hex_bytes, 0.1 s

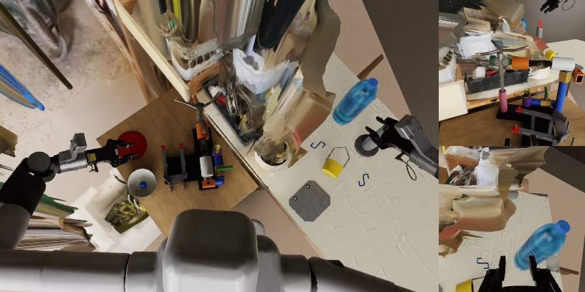R 459 932 352, -43 56 71, 73 -25 64, 33. L -269 1082 322, 89 34 30, 32 0 -95, 29. Camera 1223, 1 95 30, 100 -1 0

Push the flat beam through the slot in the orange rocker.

7388E27998277748E28C5800800800800800800925
